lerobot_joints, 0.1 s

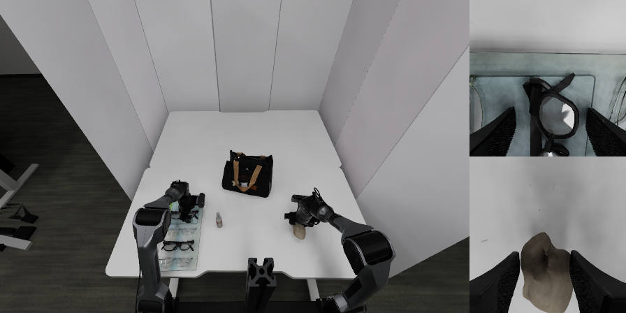R joints 13 97 -55 -8 45 28, 312 -235 78, 15 -2 -99, -14 -99 0, 50. L joints -5 116 -77 0 53 84, 382 278 26, -2 0 -100, -100 -2 2, 70. Camera -126 27 973, 69 2 -72, 1 -100 -2
{"right_j1.pos": 12.7, "right_j2.pos": 96.6, "right_j3.pos": -55.4, "right_j4.pos": -7.6, "right_j5.pos": 45.3, "right_j6.pos": 28.1, "right_grip.pos": 50, "left_j1.pos": -4.8, "left_j2.pos": 116.5, "left_j3.pos": -77.4, "left_j4.pos": -0.4, "left_j5.pos": 52.8, "left_j6.pos": 84.5, "left_grip.pos": 69}

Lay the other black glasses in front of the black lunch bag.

{"right_j1.pos": 12.7, "right_j2.pos": 96.6, "right_j3.pos": -55.4, "right_j4.pos": -7.6, "right_j5.pos": 45.3, "right_j6.pos": 28.1, "right_grip.pos": 40, "left_j1.pos": -4.9, "left_j2.pos": 116.5, "left_j3.pos": -77.2, "left_j4.pos": -0.5, "left_j5.pos": 52.5, "left_j6.pos": 84.4, "left_grip.pos": 41}
